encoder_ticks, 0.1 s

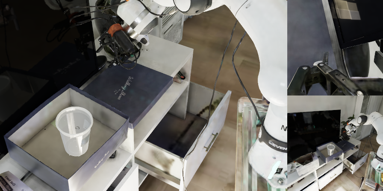R joints -41 62 1 -76 67 141 20, 644 -433 591, 63 23 -74, 73 -49 47, 78. Camera 218 695 1490, 16 -72 -68, -98 -22 0
1577,2757,2059,1179,2814,3653,2274,78

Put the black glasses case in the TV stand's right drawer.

1567,2766,2074,1188,2837,3665,2243,78
